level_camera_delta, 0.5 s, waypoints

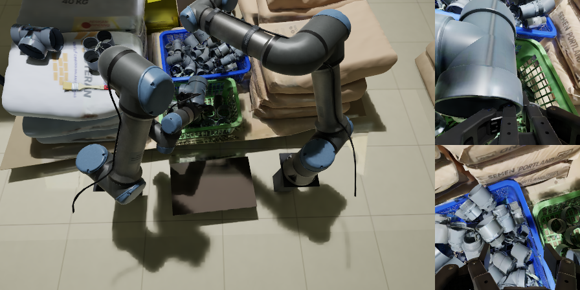R 22 873 895, 28 96 8, -13 12 -98, 70. L -59 1037 614, 37 65 67, 91 -41 -11, 9. Camera 1256, 1 93 36, 100 -1 0

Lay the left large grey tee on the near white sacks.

R500500500500500500501 L450319533500462506491
